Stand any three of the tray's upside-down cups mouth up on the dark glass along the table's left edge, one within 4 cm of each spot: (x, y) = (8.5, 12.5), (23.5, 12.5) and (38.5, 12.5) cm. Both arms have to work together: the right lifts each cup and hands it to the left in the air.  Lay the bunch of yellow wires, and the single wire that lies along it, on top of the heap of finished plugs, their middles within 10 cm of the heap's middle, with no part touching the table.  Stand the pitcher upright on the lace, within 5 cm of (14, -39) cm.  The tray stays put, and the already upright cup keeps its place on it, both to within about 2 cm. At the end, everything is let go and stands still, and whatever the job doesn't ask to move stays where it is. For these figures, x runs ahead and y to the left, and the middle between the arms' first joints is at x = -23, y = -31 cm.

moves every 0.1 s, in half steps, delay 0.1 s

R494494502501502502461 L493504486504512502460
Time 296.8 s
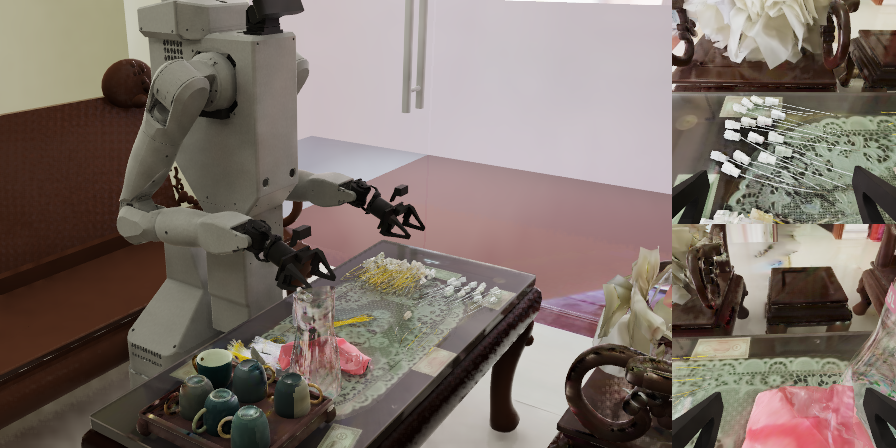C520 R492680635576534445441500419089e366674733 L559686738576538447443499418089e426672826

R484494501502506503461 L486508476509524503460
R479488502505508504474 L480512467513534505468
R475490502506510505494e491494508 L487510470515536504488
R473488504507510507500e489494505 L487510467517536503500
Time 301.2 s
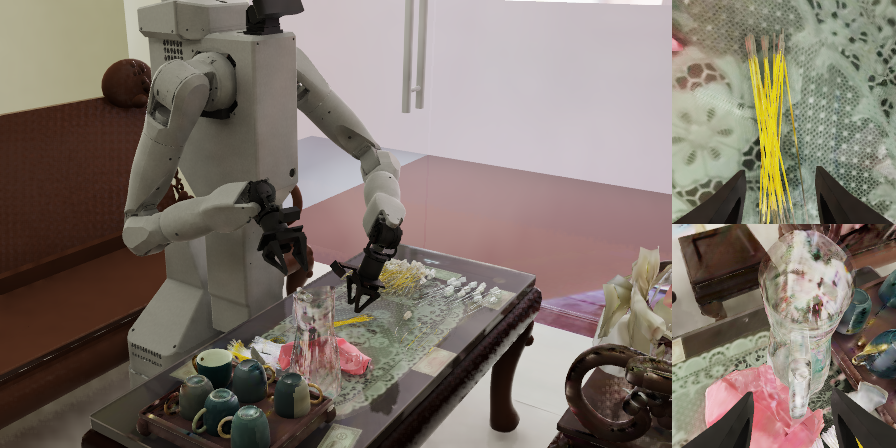C520 R477667625542557429414501449049e372678720 L511718683463593494469493595043e531658794

L508498497
L506498498
hold
hold
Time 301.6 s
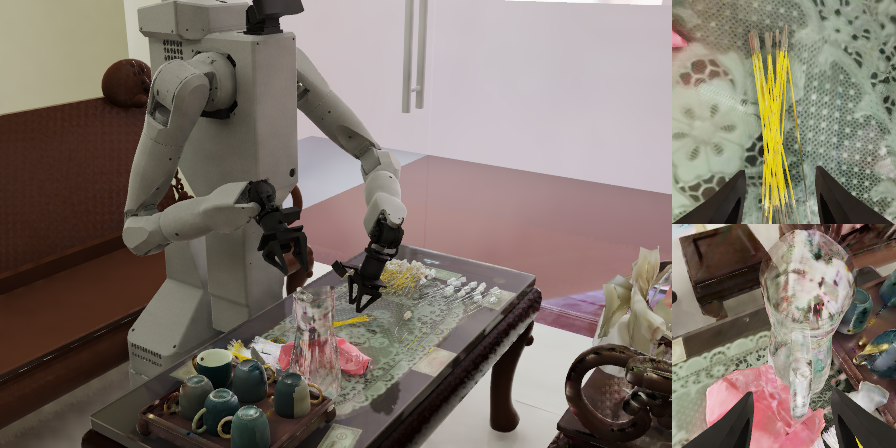C520 R477667625542557430414501449049e372678720 L512718683463593494468493594043e532658794

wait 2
L500506500
L501512502
L501514502501498502500
L501516502
L500516500
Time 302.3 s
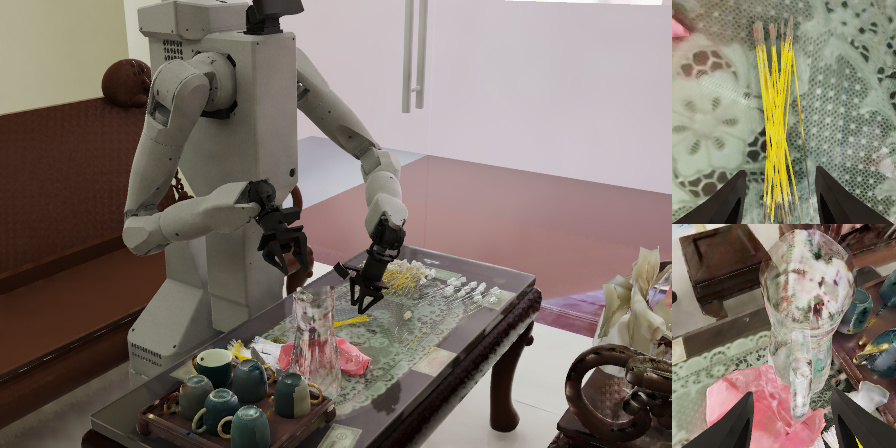C520 R477667625542557430414501449049e372678720 L514720683463593494466493594043e532658794

L497514499
L493514500
L493516500
L494516499
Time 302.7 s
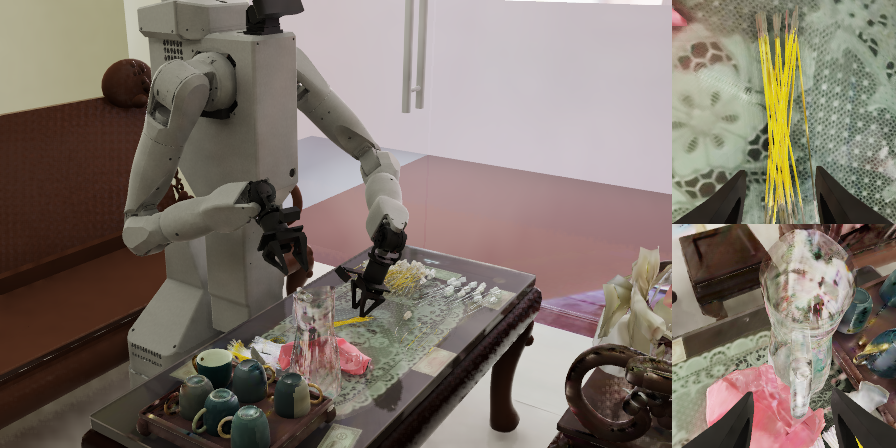C520 R477667625542557430414501449049e372678720 L514722683463593493466493594043e531658794

L496518501
L494518502
L493516500
L493516500
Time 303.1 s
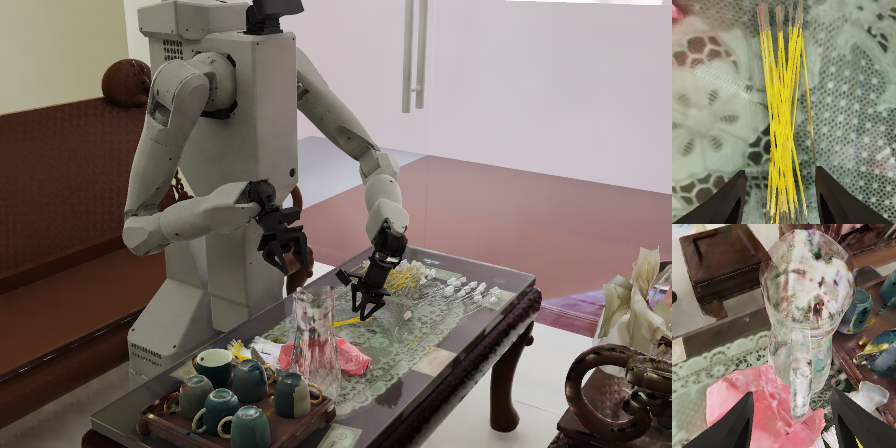C520 R477667625542557430414501449049e372678720 L515725683463593493465493594043e530659794

L494516499
L493516500
L494518502
L494518502
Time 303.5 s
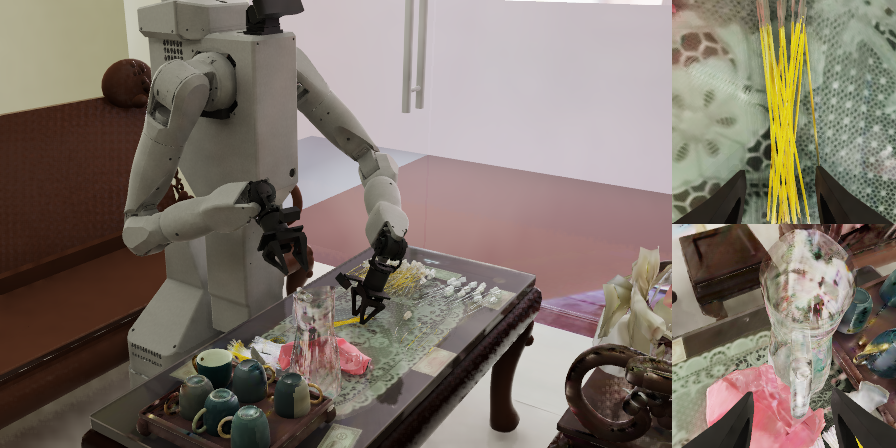C520 R477667625542557430414501449049e372678720 L514727683462592493466493594043e530659793

L494518502
L500500500
hold
hold
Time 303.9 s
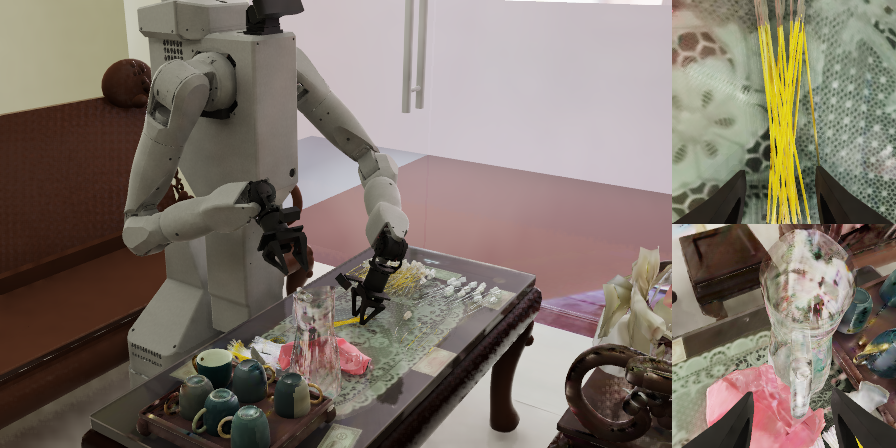C520 R477667625542557430414501449049e372678720 L514727683462592494466493594043e529660793

L498504501
L498504501500500500468
L498502501500500500468
L498502504501500502481
L499502503501500502490
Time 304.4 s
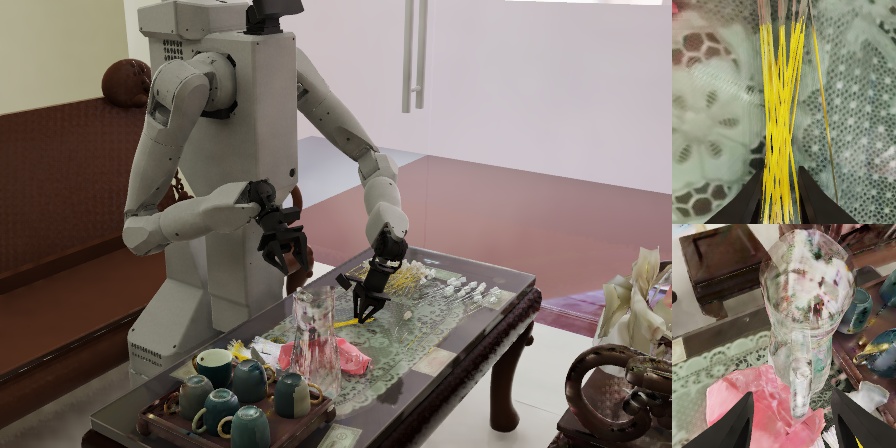C520 R477667625542557430414501449049e372678720 L515727682462592493466494594022e529660793

L498502501501500502490
L499502503502500499490
L499492503
L499482503
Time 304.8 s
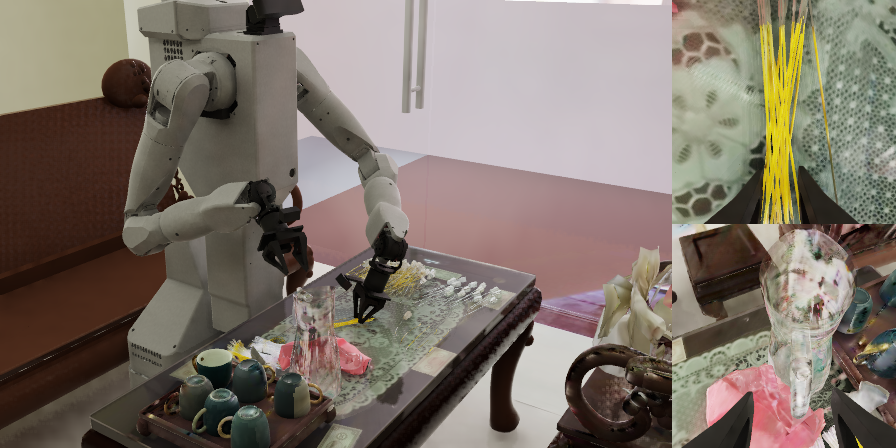C520 R477667625542557430414501449049e372678720 L515727682462592493466493594022e529660793

L500460500
L499440496
L505416497
L513396494
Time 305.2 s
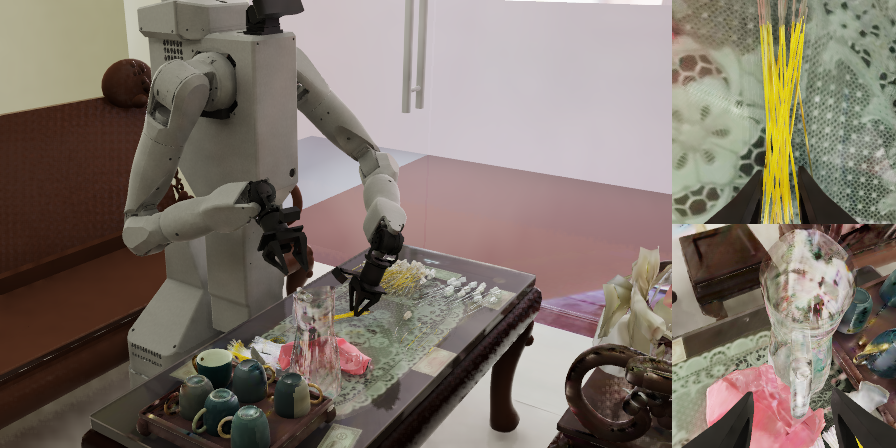C520 R477667625542557430414501449049e372678720 L512720683462592495467491594022e531659793

L512426492
L510468493
L507496495
L498506504
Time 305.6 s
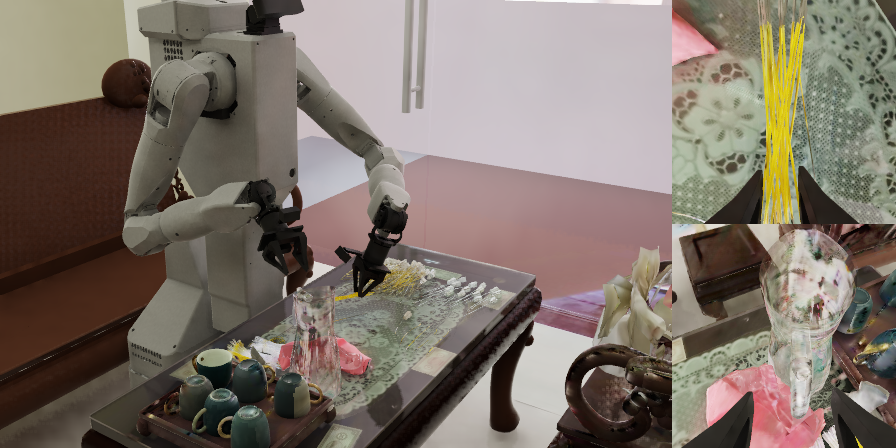C520 R477667625542557430414501449049e372678720 L514708682463593493467493594022e535655794

hold
L503496498
L502496496
L501498497
L502498499
L512498525498512501490
L524498554498522501490
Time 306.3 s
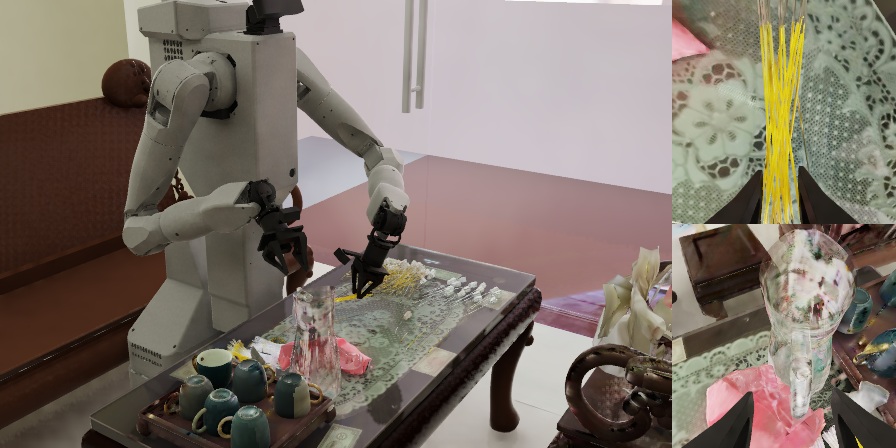C520 R477667625542557430414501449049e372678720 L513709683462592494469493595022e535655796

L532502561500520500490
L537502565499518498490
L532500565497522499490e535462551
L530498572497526499490e537456555
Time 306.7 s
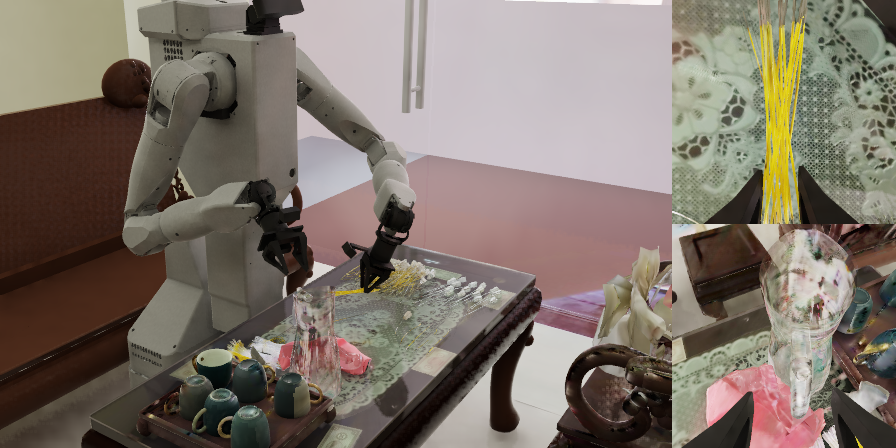C520 R477667625542557430414501449049e372678720 L519709694461592498481494598022e538652803

L544496574498524497490
L550494570498524497490
L541498571499524498490
L536498570497526499490
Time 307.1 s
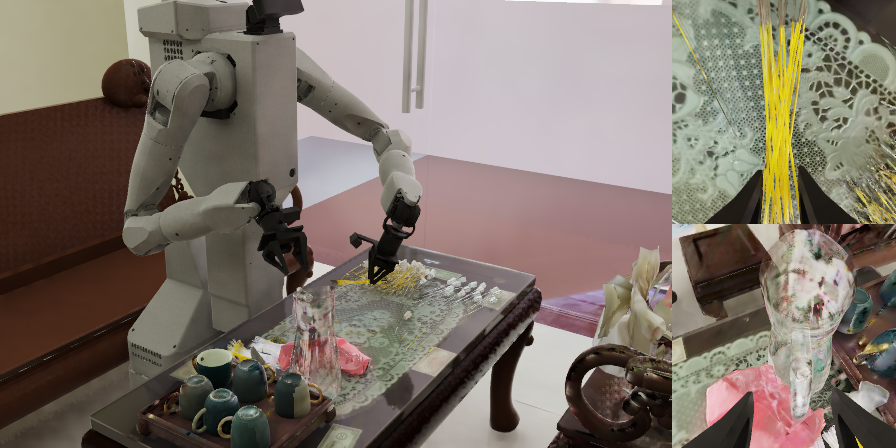C520 R477667625542557430414501449049e372678720 L525709707461592503499496600022e543645813

L532498572497526499490e523456552
L536500574499524498490e525452551
L544494572499524498490
L546490568496524498490
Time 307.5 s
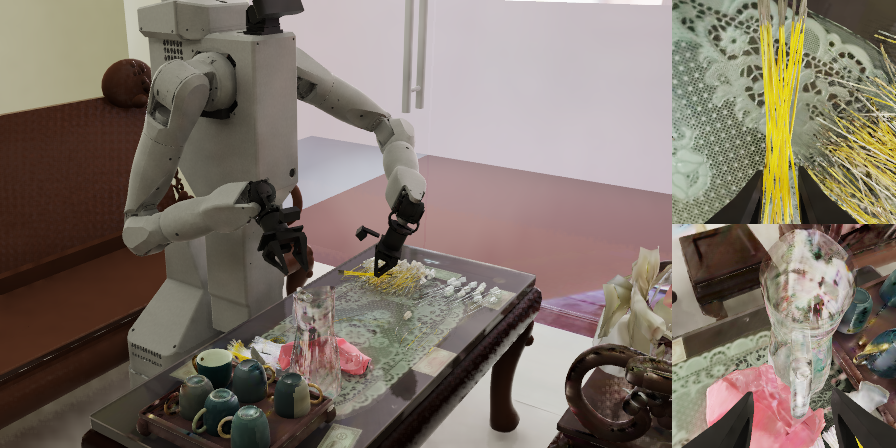C520 R477667625542557430414501449049e372678720 L530710722462592509518497598022e546638823

L537496569497524499490
L532500572499526498490
L534504574499526498490
L534504571499524498490e506460544
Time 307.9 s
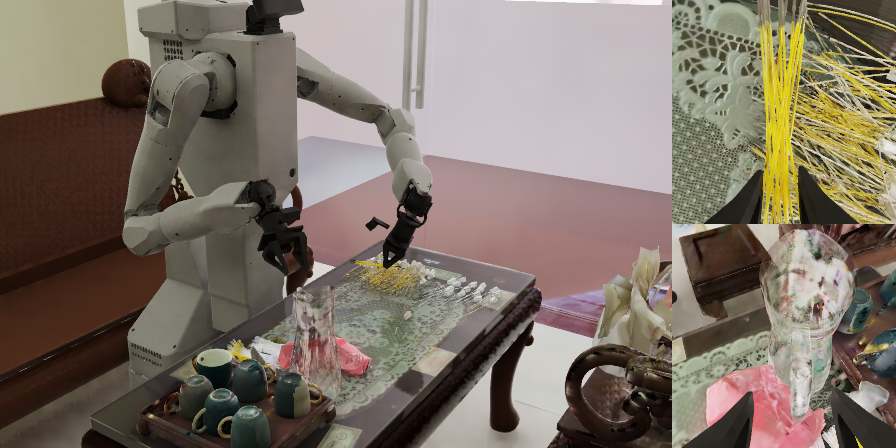C520 R477667625542557430414501449049e372678720 L537709734463592513534500594022e547632831

L531526559499518498490e504472531
L530544547499516498490
L520546523499510498490
L501548509
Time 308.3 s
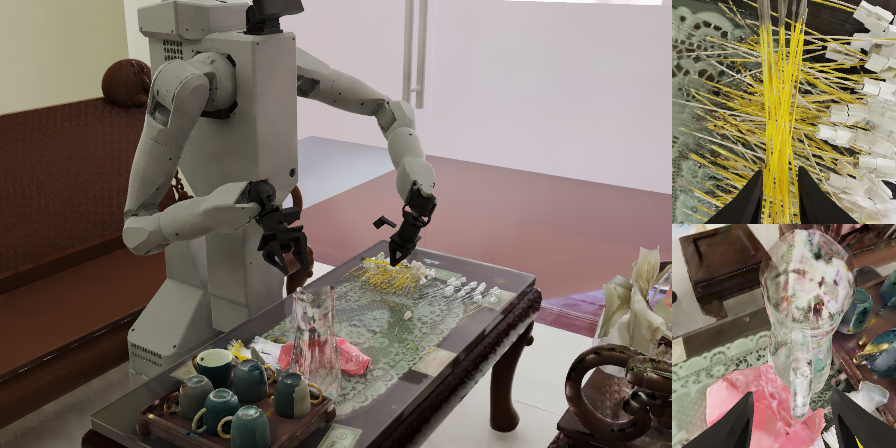C520 R477667625542557430414501449049e372678720 L544714745467593517546500589022e547628837

L491532501
L489516495
L488512496498500501514
L489512495498500501514
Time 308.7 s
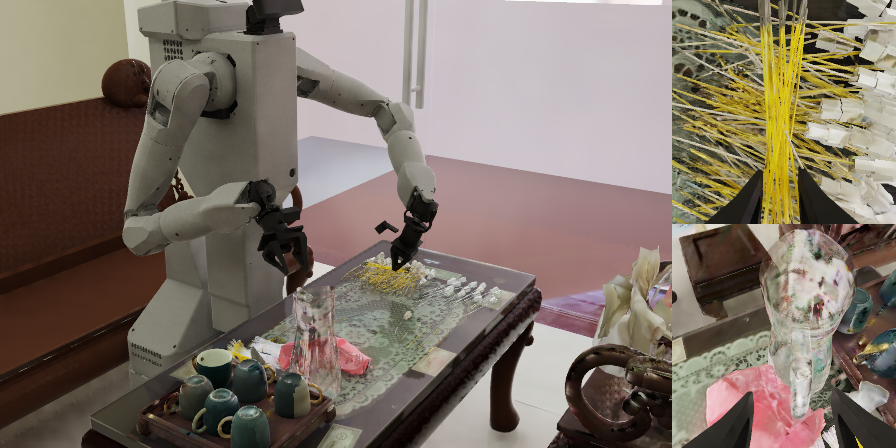C520 R477667625542557430414501449049e372678720 L545718746467593518547500588023e547629837

L489510498498500501511
L496504501
L497504502
L498504504
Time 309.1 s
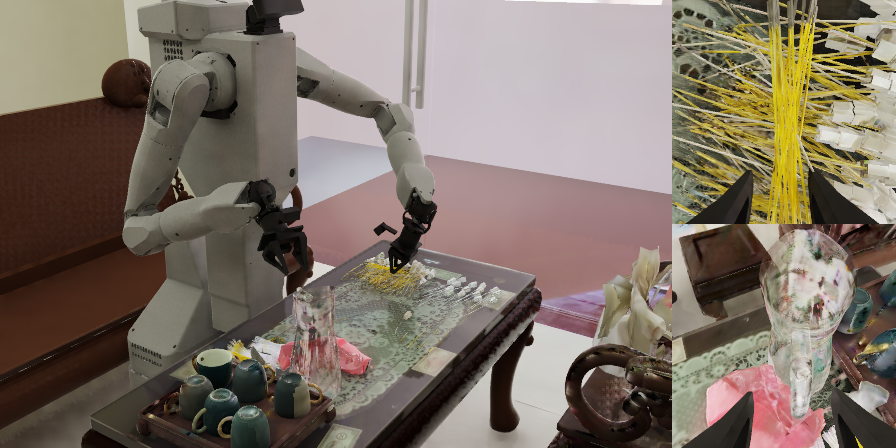C520 R477667625542557430414501449049e372678720 L544718745467593517547501588034e547630837

L498504504
L495482503
L498458504
L499438503
L511430502
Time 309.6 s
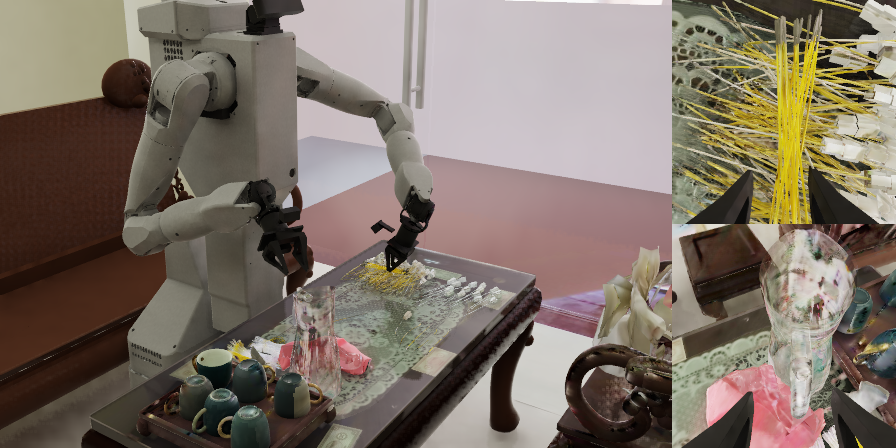C520 R477667625542557430414501449049e372678720 L540715745465592517547502588034e547629837

L519450499
L514476500e511478502
L507492500e509486499
L506496501
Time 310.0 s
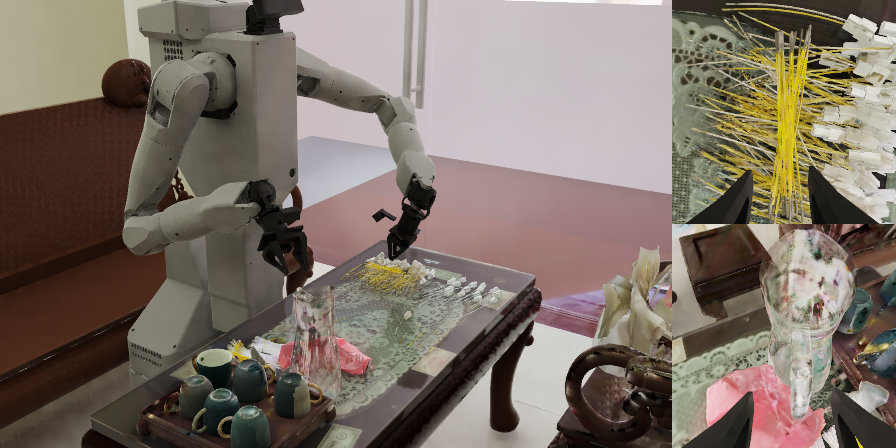C520 R477667625542557430414501449049e372678720 L541708745466593517548501588034e549625839

L509492499
L507492500
L506496501
L504498502
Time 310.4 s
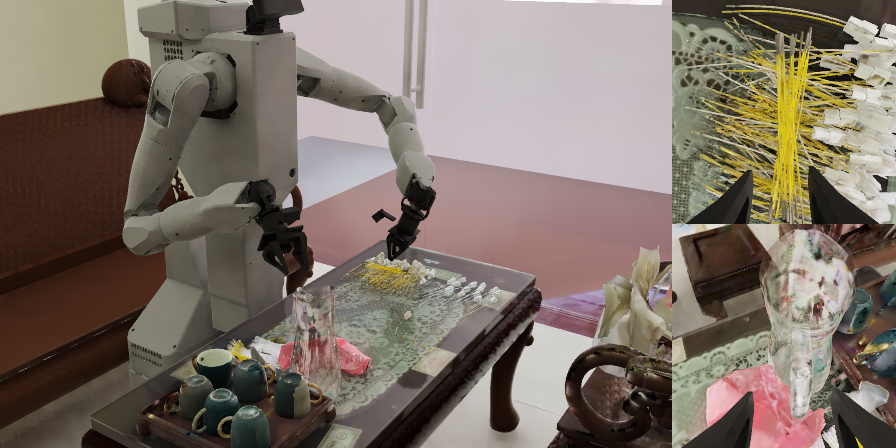C520 R477667625542557430414501449049e372678720 L542708745466593517547501588034e549624839

hold
hold
hold
hold
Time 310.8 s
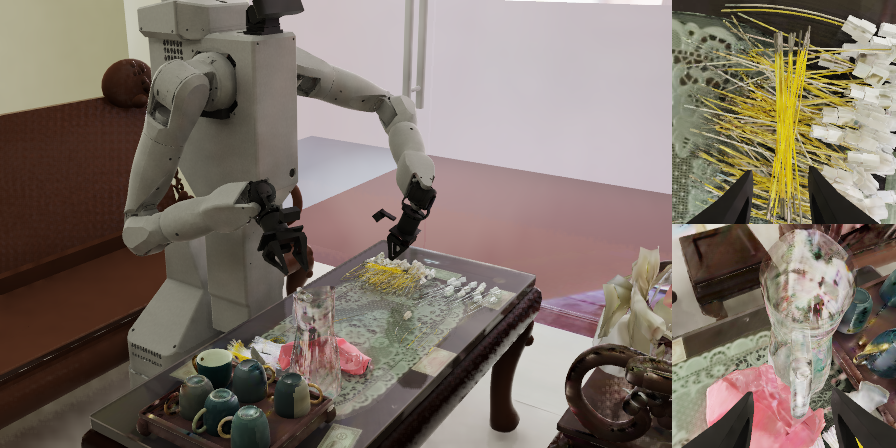C520 R477667625542557430414501449049e373678720 L542708745466593517547501588034e549624838

hold
R503518486500506500500 L483500475501488502493
R505534472500512500500 L468500449501476502493
R505536475501512502500 L466502450500482500495
R510524476500508500500 L461502439498484501500
R512518472 L456504436498478501500
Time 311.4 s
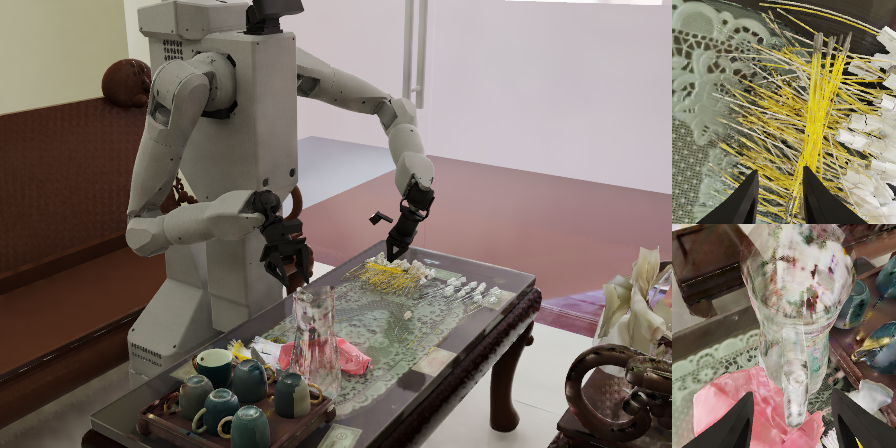C520 R478673621538558428411500454049e375679720 L539707739465593513534499594027e549626835

R513520469 L455506434498474501500
R513522469 L452508433498476501500
R513520469e520506486 L452510433499474503500
R513518469e520506486 L453510435499476503500
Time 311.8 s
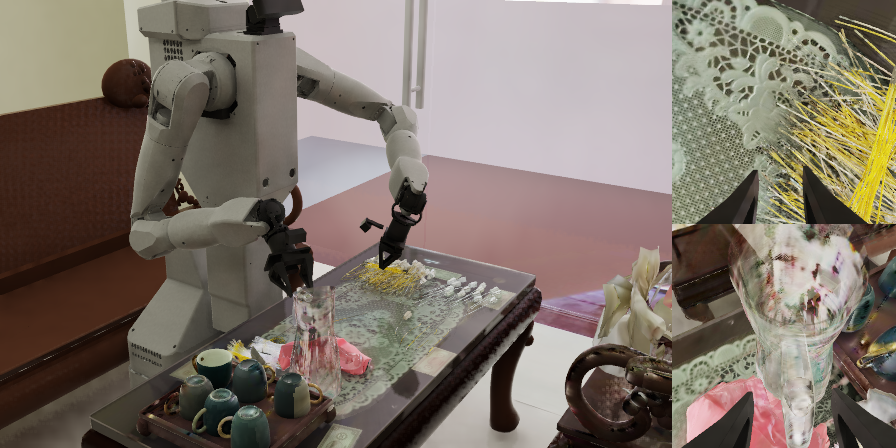C520 R480678617537558427411501455049e378680718 L532708727464593507517499599027e549631829

R512514472 L452512433498476501500
R513512477 L453512431498474501500
R511512478 L452514433498474501500
R509510482 L453516435498476501500
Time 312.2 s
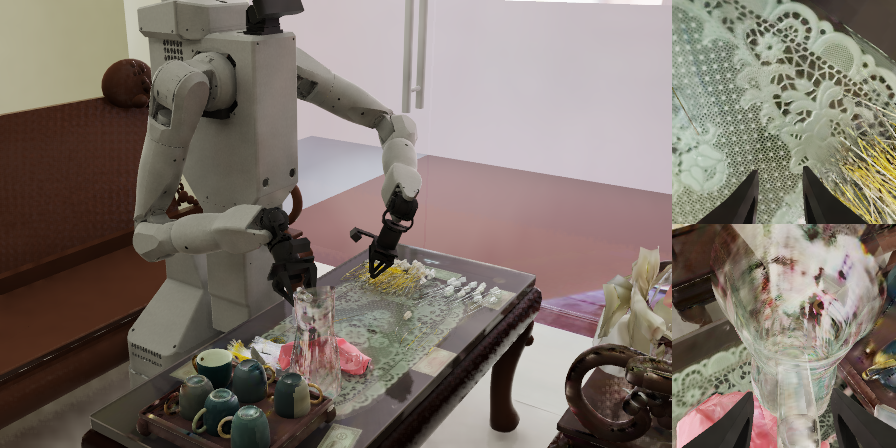C520 R483681612537558427410501455049e381681716 L524710715463593499497500600027e547637821

R508508483 L452518433498476501500
R507504485 L455520434498476501500
R505502489 L452522433498476501500
R503498493 L453522435499474503500
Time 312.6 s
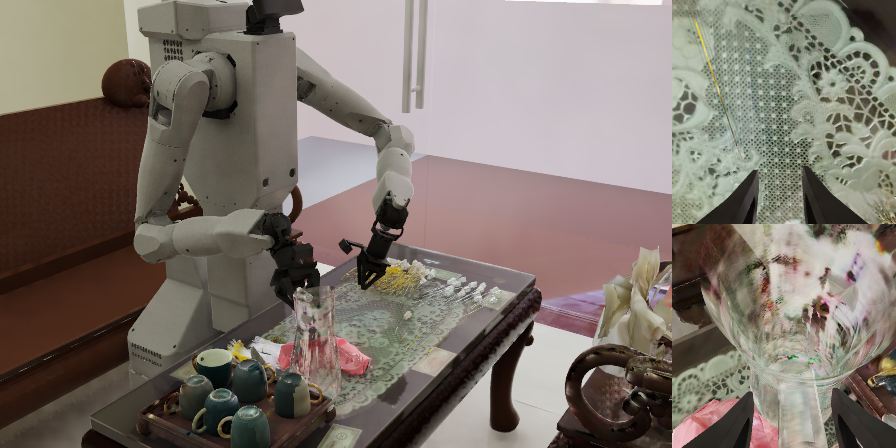C520 R484684610537558427411500455049e382681714 L517713703464593492479500598027e544643814

R501496497 L457522440499478503500
R501496497 L469516461498486501500
R501496497499502498460 L473514468500490500500e475530478
R501496497499502498460 L477514470500488500500e475528481
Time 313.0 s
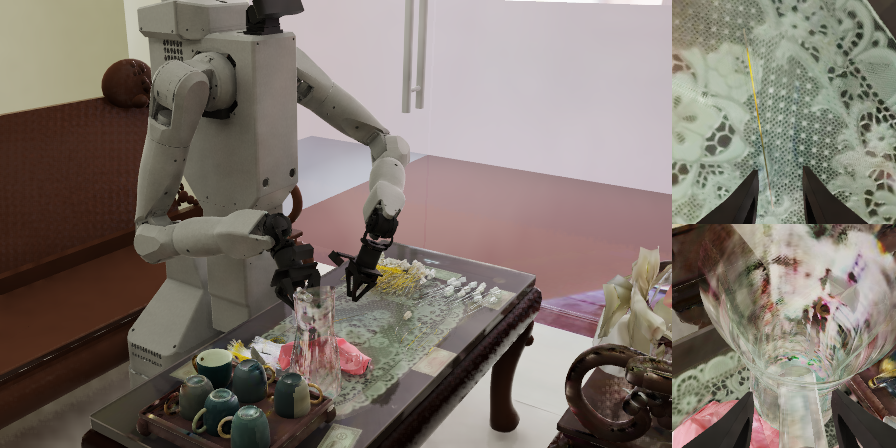C520 R484684609537558427410501455043e382681713 L510716693464592487466500594027e540650807

R501498497500500500464e493500490 L478516471500488500500
R502498499500500500481e492500488 L476514475498492501500
R502498499500500500481 L478510479498494501500
R499498498499500498481 L485508481500494500500
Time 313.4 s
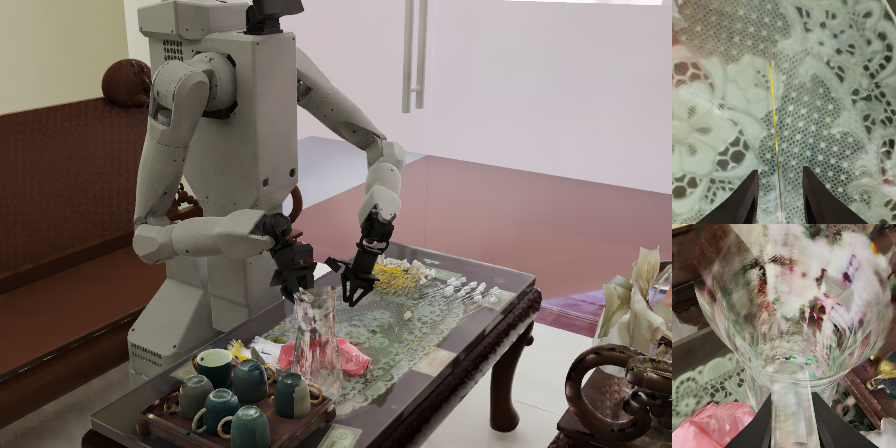C520 R484683609536558427410500456020e381681712 L508718688466593484459500591027e537653804

L487508485
L489506483498496501500
L489506483497494499500
L488508486
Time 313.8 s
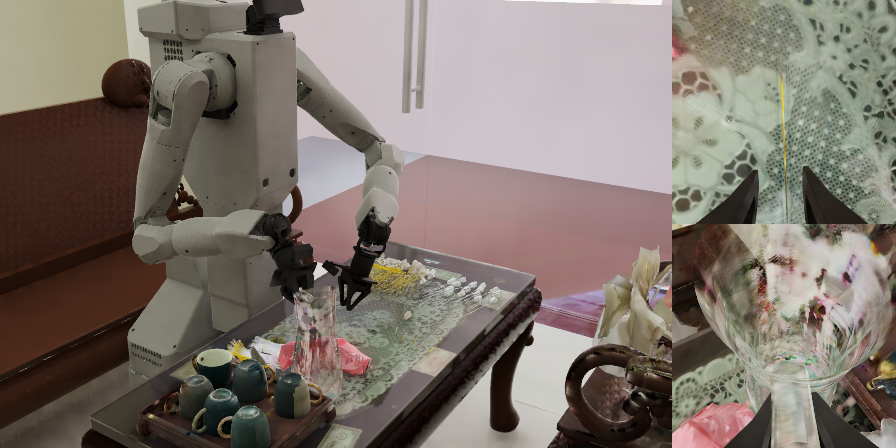C520 R484683609536557427410501456020e381681712 L506720686466593483455500589027e535655802

L487506492
L493502493
L497502495
L498502497
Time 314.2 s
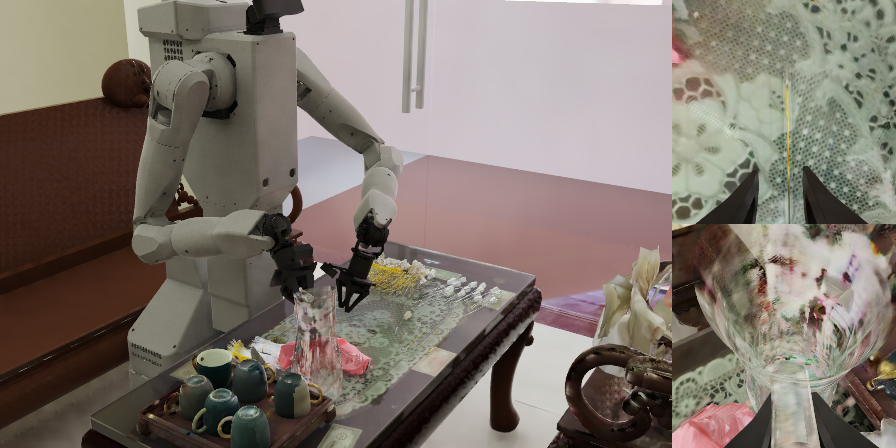C520 R484683609536557427410500456020e381681712 L505720685466592482454500589027e534655801

L498502497
L496500498
hold
hold
hold
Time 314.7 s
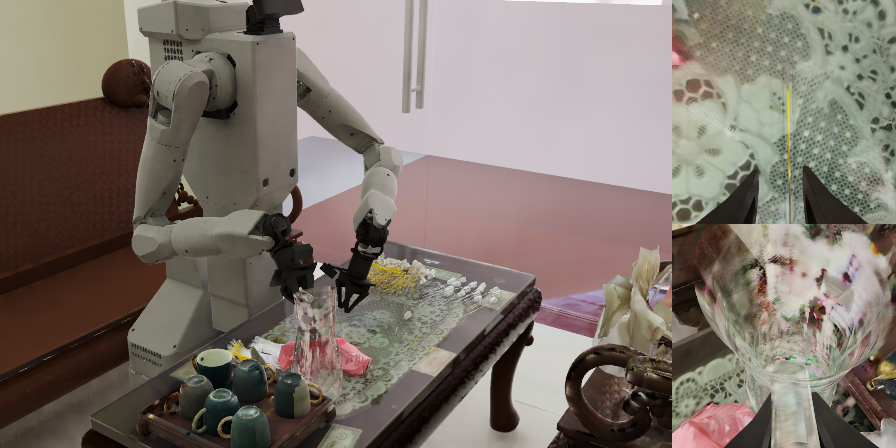C520 R484683609536557427410500456020e381681712 L505720684466592482454501589027e534656801

hold
R508490497 L499514506500498500500
R515480494 L495528511
R528460484500492500490 L496534512
R535440476500482500490 L498532511503498501500
R539418471498472497490 L501524504
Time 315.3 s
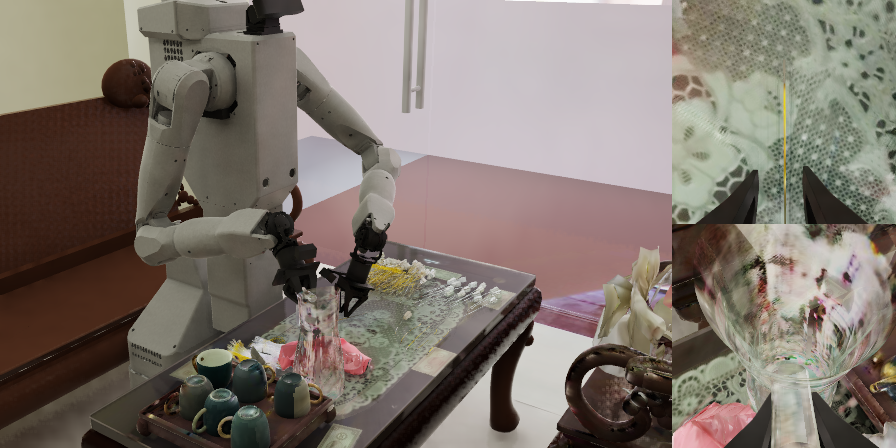C520 R487683608538561430412500452020e383681708 L504725686467592481453501588027e533657802

R530398463492470496490 L500518500
R515398458487480495490e464478384 L497514499
R506390459485482496490e444462364 L497508499
R504388466488476496490 L498506501
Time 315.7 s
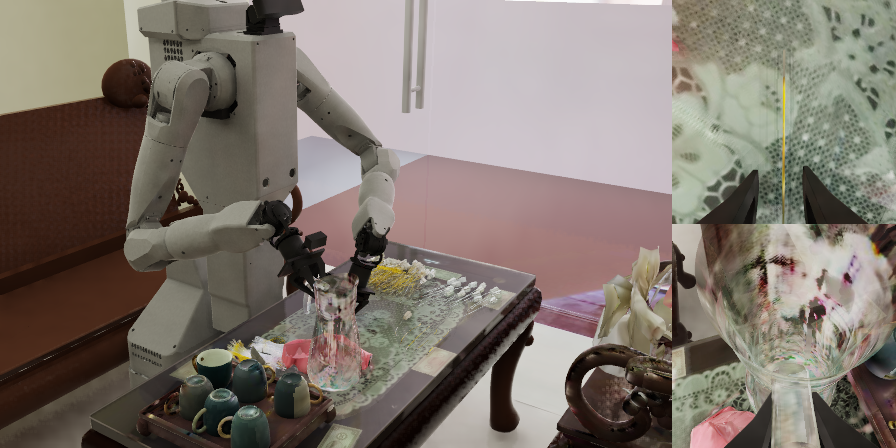C520 R492672605552562441423503436020e378678689 L505727686467593482452500588027e532658802

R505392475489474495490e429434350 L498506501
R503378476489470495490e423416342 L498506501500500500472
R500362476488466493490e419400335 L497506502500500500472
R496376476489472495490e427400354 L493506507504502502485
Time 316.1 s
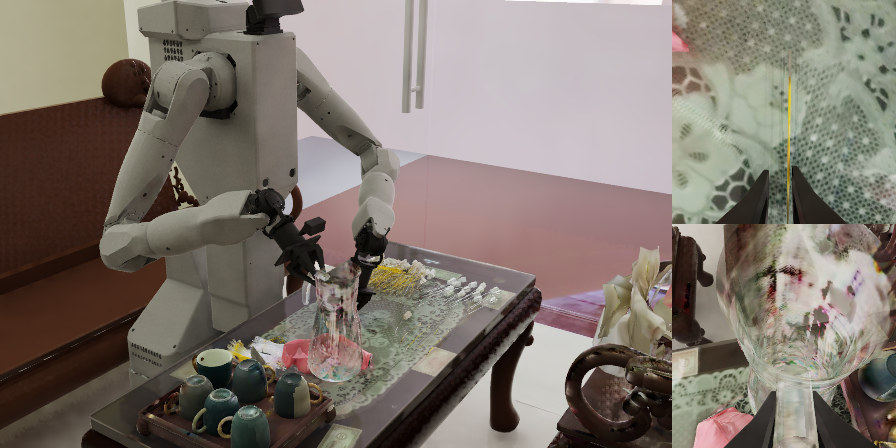C520 R493662603559560446431503427015e369671673 L505727685468593480451502587007e532658802

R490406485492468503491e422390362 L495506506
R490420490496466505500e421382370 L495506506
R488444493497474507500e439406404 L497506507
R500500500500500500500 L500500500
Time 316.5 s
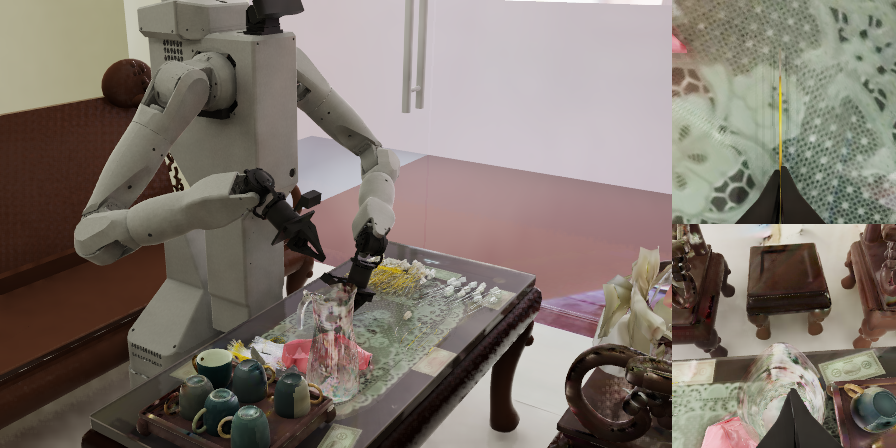C520 R492648600568557454442503419000e361660657 L505727685467593481452501588001e532658801

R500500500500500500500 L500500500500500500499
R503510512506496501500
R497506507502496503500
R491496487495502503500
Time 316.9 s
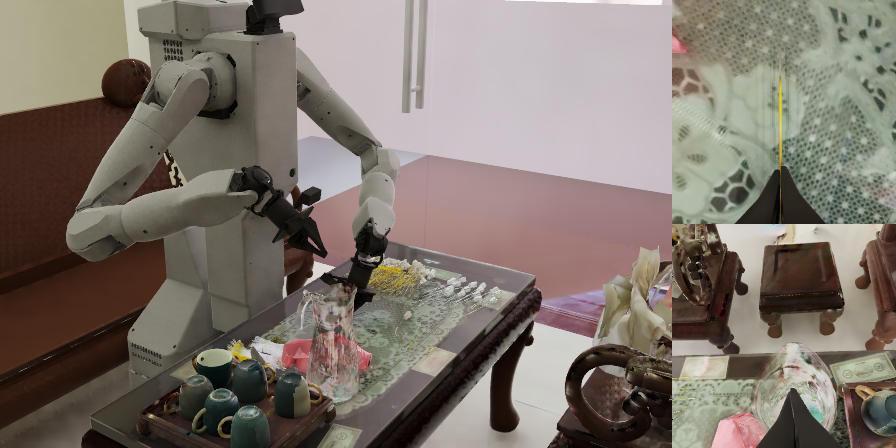C520 R493648602570557457445506417000e358657654 L505727685467593481452501588001e532658801

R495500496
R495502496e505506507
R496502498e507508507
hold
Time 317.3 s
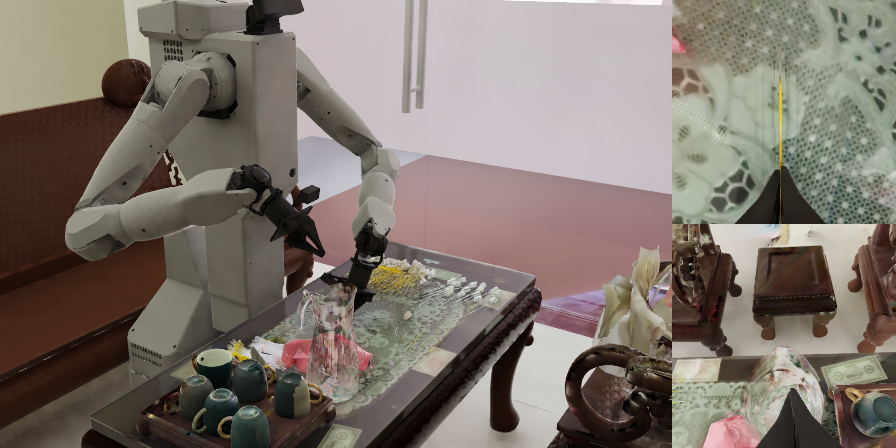C520 R492647600569557455444504417000e358656653 L505727685467593481452501588001e532658801

hold
hold
hold
R482514517498504501540 L500490500
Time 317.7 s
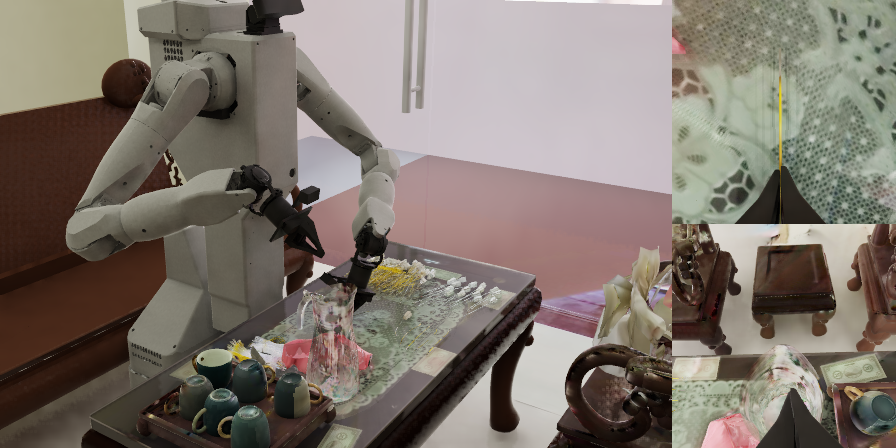C520 R492647600569557455444503417000e358657654 L505727685467593481452501588001e532658801

R465528534498506501540 L500478500
R455546550499506503540e429474527 L502460499
R452558554501506504522e419458516 L507442495
R461544539499504506509 L513450494
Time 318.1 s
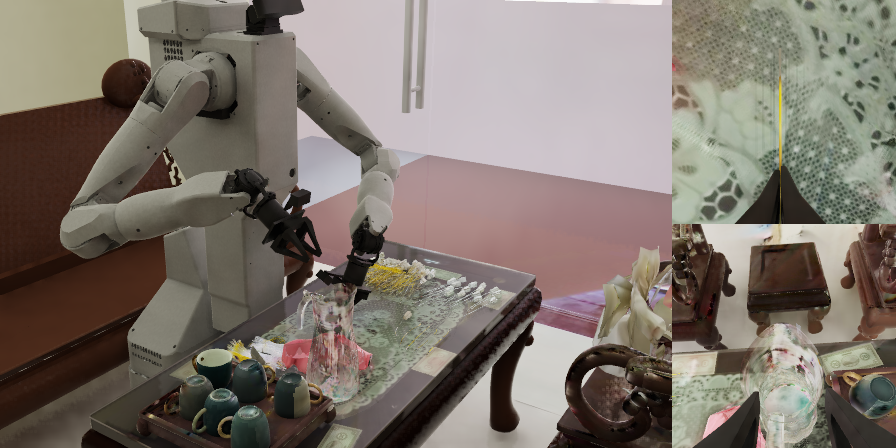C520 R486652606567556452440503420044e352657659 L502725686466592483453499588001e532657802

R467540533498504504500 L522440490
R473540531497506502500e457470508 L518432490
R474542532498506501500e457468505 L516432492
R482534527 L518454490
